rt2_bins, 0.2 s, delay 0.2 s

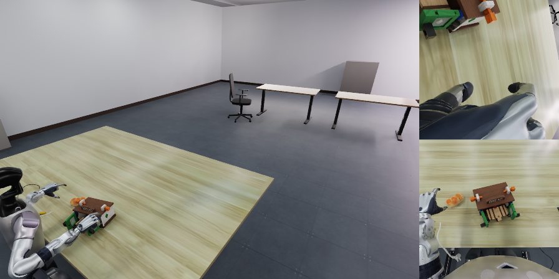R 243 -251 215, 73 29 -62, 68 -20 70, 40, tips -2 70 136, 0 124 134, -12 81 87, -26 81 86, -39 85 77. L 285 248 171, 58 -13 -80, 80 27 54, 71, tips -5 55 137, -6 145 132, 12 82 88, 27 82 88, 40 85 79. Camera -206 -1270 1109, 76 50 -41, 55 -84 0

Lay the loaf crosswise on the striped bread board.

0 128 128 128 128 128 128 132 128 128 128 128 128 128 128 128 128 128 128 128 128 128 128 142 129 113 129 152 142 47 128 128 128 128 128 128 128 128 128 128 128 128 128 128 128
